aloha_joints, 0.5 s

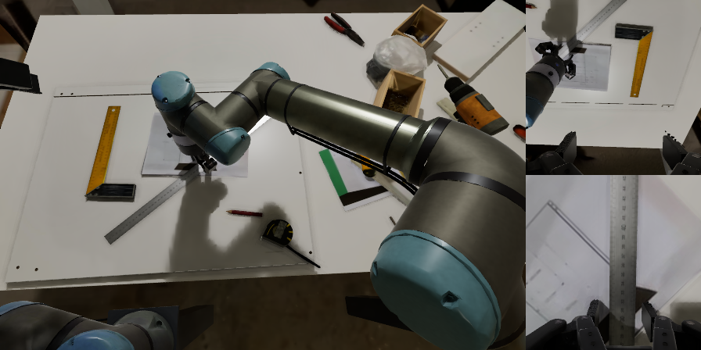R joints 137 -39 61 -113 -90 -83, 444 271 35, 0 0 -100, -76 -65 0, 48. L joints 72 -128 112 -104 -82 -15, 372 461 448, 52 -1 -86, -1 100 -2, 88. Camera 106 140 757, 38 -5 -92, -5 -100 3
[1.260, -2.229, 1.946, -1.823, -1.432, -0.271, 1.00, 2.389, -0.685, 1.067, -1.970, -1.567, -1.445, 0.55]

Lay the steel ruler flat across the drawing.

[1.260, -2.229, 1.946, -1.823, -1.432, -0.271, 1.00, 2.387, -0.732, 1.040, -1.892, -1.566, -1.447, 0.93]
